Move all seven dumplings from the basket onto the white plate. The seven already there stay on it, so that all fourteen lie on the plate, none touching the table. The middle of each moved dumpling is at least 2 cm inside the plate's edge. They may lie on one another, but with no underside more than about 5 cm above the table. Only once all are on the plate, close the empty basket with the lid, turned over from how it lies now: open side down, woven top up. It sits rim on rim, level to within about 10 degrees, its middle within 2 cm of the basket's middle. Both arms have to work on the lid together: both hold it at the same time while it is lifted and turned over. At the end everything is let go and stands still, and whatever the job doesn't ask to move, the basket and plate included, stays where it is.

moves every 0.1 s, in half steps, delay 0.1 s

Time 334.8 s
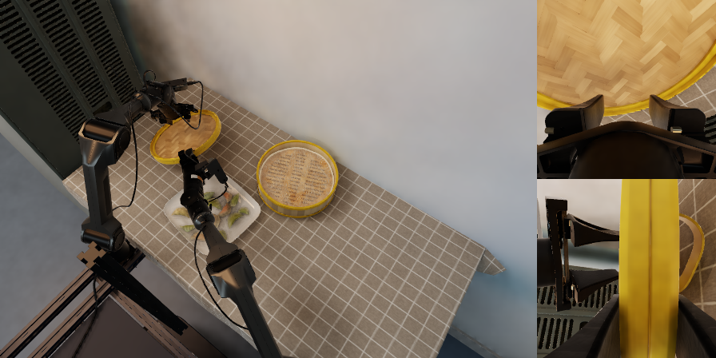C559 R432742426480525595532593482025 L419743463504594534401509486054

R496478483512502475490 L523396494522504504500
R499478484514502474490 L526392492522506504500
R500476483514504474490 L529388490524506503500
R503478483514504474490 L526394492524506503500
R506478484515504473490 L532392490526506502500
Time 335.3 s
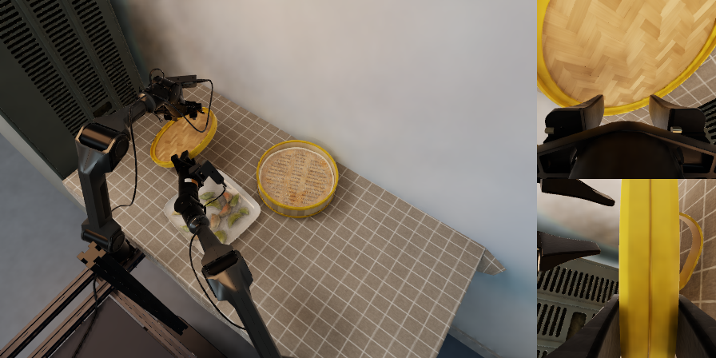C559 R430740423483522596545588488025 L428731456501593538400503494054

R508476483518504469490 L535390488527506504500
R510476486517506472490 L533396488524504503500
R513476484520506469490 L537400483524504503500
R515476483524506464490 L540404478524506503500
R515476487520506469490 L527416489523504502500
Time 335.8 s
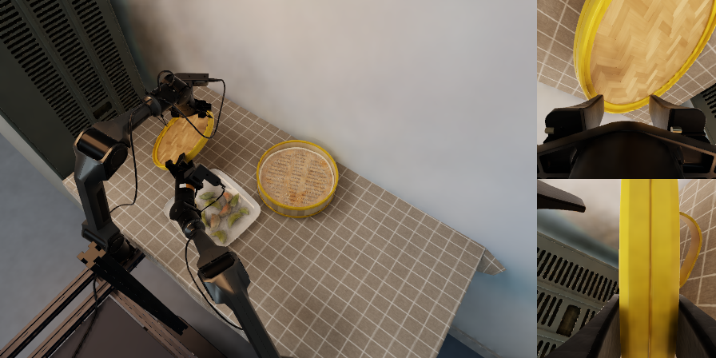C559 R430739420485517597557582495025 L436722449498590543400497501054

R514478493518504476490 L532430486519506504500
R514480495512504482490 L534440482519506507500
R514480495510504483490 L534446479519506507500
R512482497510504486490 L527446489518504502500
R512482497508504487490 L518454495516502502500
